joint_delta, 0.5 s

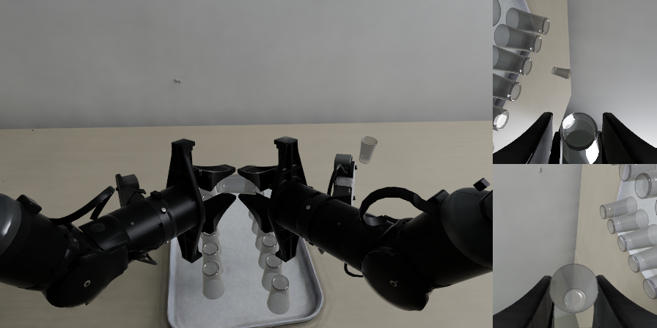R joints 35 110 -34 -6 -55 103, 351 -21 149, 73 65 -23, -28 -2 -96, 32. L joints -40 108 -36 1 -54 -101, 356 15 144, 75 -61 -24, 29 -1 96, 37. Camera 6 -21 462, 78 1 -63, 0 -100 -2

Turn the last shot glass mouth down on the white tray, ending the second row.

R500500500499500500497 L498499506497489504487
